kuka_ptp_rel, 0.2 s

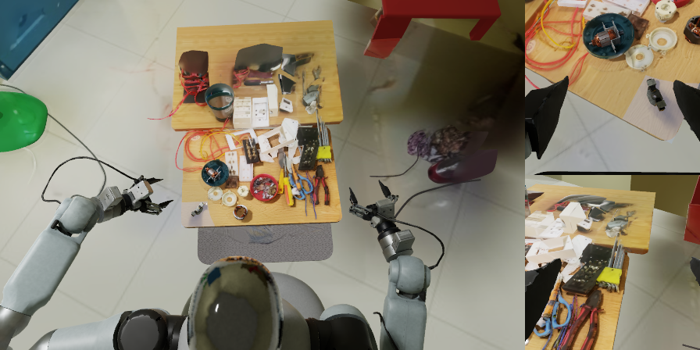R joints -96 62 72 134 39 -33 -25, 417 -341 271, 93 24 -28, 25 -97 1, 92. L joints 148 -11 -109 -117 -51 19 41, 408 294 206, 46 -54 -70, -84 -53 -14, 78. Camera 74 -40 1285, 34 2 -94, 2 -100 -1

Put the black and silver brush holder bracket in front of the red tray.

L: PTP_REL {A1 0.72, A2 4.31, A3 -0.03, A4 3.60, A5 4.76, A6 -3.68, A7 5.73}
L: GRIP(78.1)
